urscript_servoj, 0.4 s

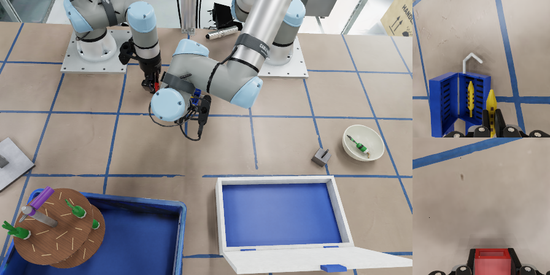R joints 116 -98 149 -142 -90 131, 202 -124 20, 0 0 -100, -97 26 0, 39. L joints -118 -118 -93 -94 80 -102, 319 -3 73, -60 14 -78, 76 -19 -62, 10. Camera 878 10 813, -50 6 -86, 2 100 6
servoj([2.0312, -1.7151, 2.6076, -2.4732, -1.5695, 2.2828]) # right
rq_move(143) # right
servoj([-2.0557, -2.0597, -1.6310, -1.6490, 1.3944, -1.7802]) # left
rq_move(225) # left

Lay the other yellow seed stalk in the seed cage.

rq_move(255) # right
servoj([-2.1004, -2.0573, -1.6534, -1.6955, 1.3815, -1.7898]) # left
rq_move(255) # left
